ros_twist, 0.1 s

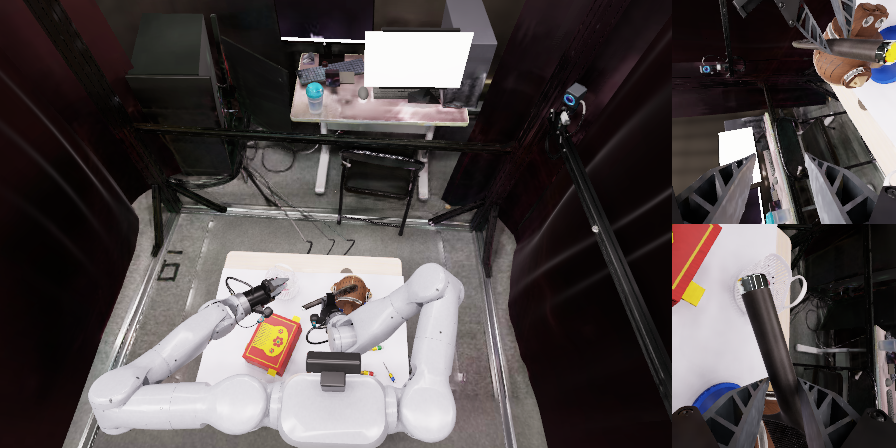R 371 57 276, 71 34 -62, 66 -1 75, 20. L 400 182 373, 64 -71 -31, -17 26 -95, 36. Camera -105 -16 1518, 54 3 -84, 4 -100 -1

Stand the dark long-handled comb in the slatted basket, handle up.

right_twist: {linear: {x: -0.015, y: 0.019, z: 0.016}, angular: {x: 0.08, y: 0.05, z: 0.31}}
right_gripper: {position: 0.000}
left_twist: {linear: {x: -0.055, y: -0.021, z: -0.007}, angular: {x: -0.19, y: 0.18, z: -0.11}}
left_gripper: {position: 0.036}
